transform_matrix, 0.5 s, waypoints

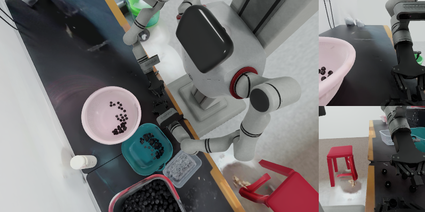R 172 -68 15, -1 87 -50, 100 2 0, 22. L 224 -36 37, 4 -88 -47, -100 -5 0, 0. Camera 346 219 1046, -13 -22 -97, -86 50 0
right matrix: -0.008 1.000 -0.014 0.172 0.501 0.016 0.866 -0.068 0.866 0.000 -0.501 0.015; gripper: 0.022
left matrix: 0.021 -0.999 0.045 0.224 -0.466 -0.049 -0.883 -0.036 0.884 -0.002 -0.467 0.037; gripper: 0.000

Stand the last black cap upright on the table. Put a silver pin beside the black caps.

right matrix: -0.010 1.000 -0.014 0.172 0.499 0.017 0.866 -0.079 0.866 0.001 -0.499 0.033; gripper: 0.021
left matrix: 0.028 -0.999 0.042 0.224 -0.470 -0.051 -0.881 -0.035 0.882 0.005 -0.471 0.027; gripper: 0.013
